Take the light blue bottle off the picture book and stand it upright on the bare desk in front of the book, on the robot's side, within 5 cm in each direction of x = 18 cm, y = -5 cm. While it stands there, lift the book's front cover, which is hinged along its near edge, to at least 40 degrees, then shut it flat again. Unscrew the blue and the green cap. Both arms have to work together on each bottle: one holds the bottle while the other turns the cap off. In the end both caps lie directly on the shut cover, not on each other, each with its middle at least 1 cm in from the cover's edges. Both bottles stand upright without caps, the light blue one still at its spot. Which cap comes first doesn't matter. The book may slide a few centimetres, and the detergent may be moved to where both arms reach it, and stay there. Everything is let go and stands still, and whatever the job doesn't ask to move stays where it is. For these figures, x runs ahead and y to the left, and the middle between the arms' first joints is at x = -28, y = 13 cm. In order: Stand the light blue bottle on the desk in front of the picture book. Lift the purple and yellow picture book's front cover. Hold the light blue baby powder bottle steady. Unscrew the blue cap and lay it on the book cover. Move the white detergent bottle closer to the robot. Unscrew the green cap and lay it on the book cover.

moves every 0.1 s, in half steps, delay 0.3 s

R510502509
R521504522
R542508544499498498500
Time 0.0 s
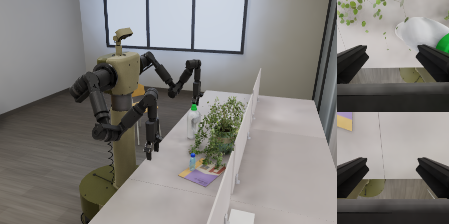C520 R479692593500600502463502407078e432655584 L552693787497600498468497405079e519658819

R559512561499498496500e533490526
R576516578498496494493e544486537
R588516587498496494493
R592516594498496494491
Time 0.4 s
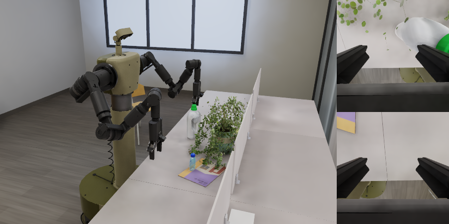C520 R484694598500600501462501408078e435655588 L552693787498600498468497405078e519658819

R592518594498496494500
R592518594498496494495
R590516594498498494495
R590516594498498494493
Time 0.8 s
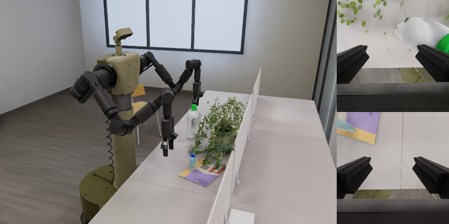C520 R502698615503600500463501407070e445652599 L552693787497600498468497405078e519658819

R590516594495496493500
R581514585496496495500
R570510574499498496500
R547506551
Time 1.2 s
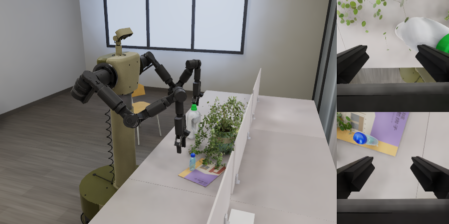C520 R520702633506600498463500407063e455647615 L552693787497600498468497405078e519658819

R530502534499498496500
R514498520
R506496511
R502498506
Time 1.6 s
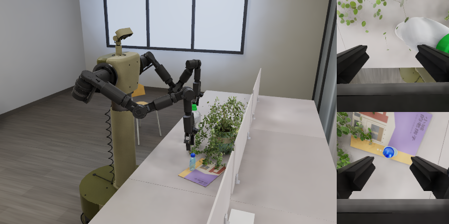C520 R533705645509600496463500407062e462640627 L552693787497600498468497405078e519658819

R503498508
R503498508
R502498506
R501498504
hold
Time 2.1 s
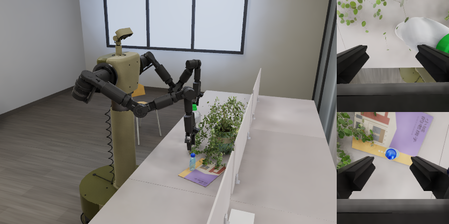C520 R534705646509599496463499407062e462639629 L552693787497600498468497405078e519658819

hold
hold
hold
R506516500500500500491
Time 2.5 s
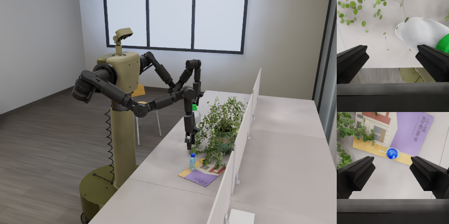C520 R534705646510599496464499407062e462639629 L552693787497600498468497405078e519658819

R512530498500500500491
R512546498500500500489
R513558495
R508550497
R504536499
R502520499500498500460
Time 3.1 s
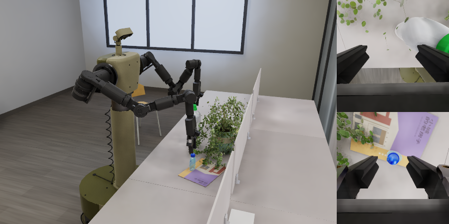C520 R536712646510599496464500407050e462639630 L552693787497600498468497405078e519658819

R500508500500500500460
R500502500501500502463
R500500500500500500477e504492492
R500500500500500500477
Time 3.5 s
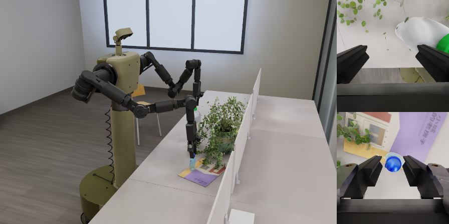C520 R537718646510599496464499407031e462640631 L552693787497600498468497405078e519658819

R499500498500500500477
hold
hold
R500488500
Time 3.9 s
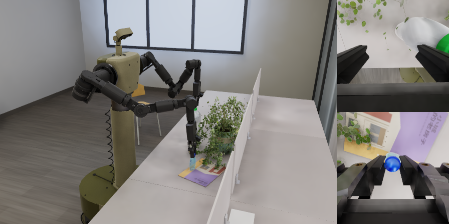C520 R537718646510599496464500407024e462639630 L552693787497600498468497405078e519658819

R500476500
R484474502500484500490
R470476505500468500490
R447492507500446500490
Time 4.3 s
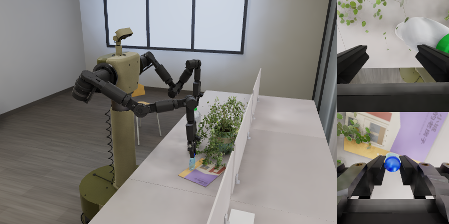C520 R537718646509599496464500407024e462640629 L552693787497600498468497405078e519658819

R431502509500428500490
R420508508501422502490
R421506510500422500490
R427508510500428500490
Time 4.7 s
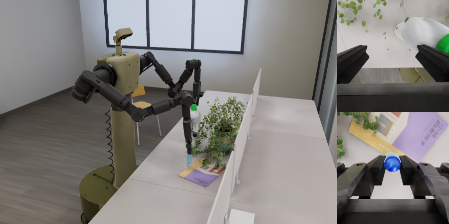C520 R530713647511599499495500400024e458645623 L552693787497600498468497405078e519658819

R431510509500434500490
R456520503500460500490
R479530501500484500490
R492526501500494500490
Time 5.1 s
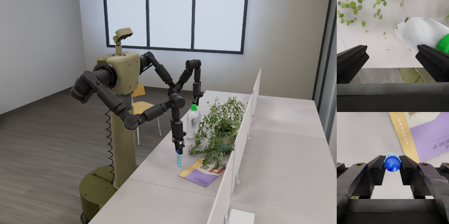C520 R514714650510599505550500413024e450652612 L552693787497600498468497405078e519658819

R496518501
R496510501
R496504501
hold
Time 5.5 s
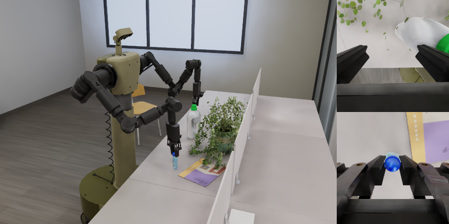C520 R510719650509599507561500421024e447655609 L552693787497600498468497405078e519658819

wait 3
R500500500500500500521
R500498500500500500521
R500500500500500500520
R500500500500500500508
R500486500
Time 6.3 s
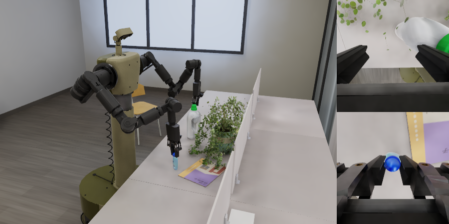C520 R510720650509599507561500421030e447655609 L552693787497600498468497405078e519658819

R500474500
R504460494500504500500
R507450489499508498500
R522470466501528491485
